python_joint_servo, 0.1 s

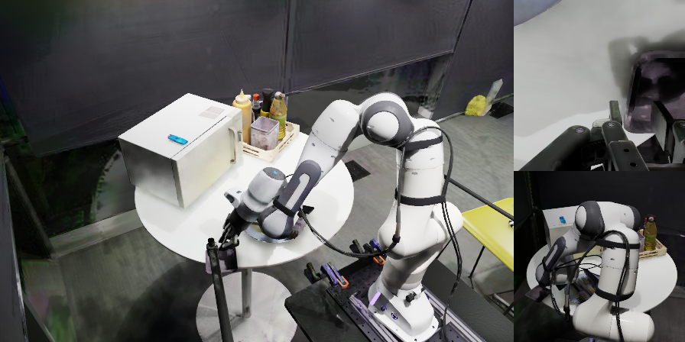R joints -3 22 43 -144 0 184 -31, 413 406 32, 19 45 -87, -92 39 1, 30. Camera -372 732 1031, 67 -39 -63, -50 -86 0
arm.servo_j([-0.045, 0.380, 0.744, -2.505, 0.002, 3.220, -0.542])
arm.gripper.move(0.030)

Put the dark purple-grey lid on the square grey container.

arm.servo_j([0.008, 0.420, 0.695, -2.489, -0.001, 3.266, -0.546])
